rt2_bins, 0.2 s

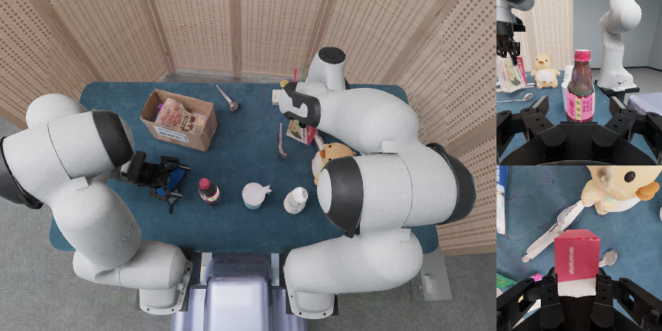R 506 -229 165, 0 0 -100, -89 46 0, 41. L 255 180 170, -17 -98 -11, -99 17 0, 85. Camera -15 -27 1081, 35 0 -94, 3 -100 1

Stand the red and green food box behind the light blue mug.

0 127 128 129 128 128 128 250 128 128 128 128 128 128 1
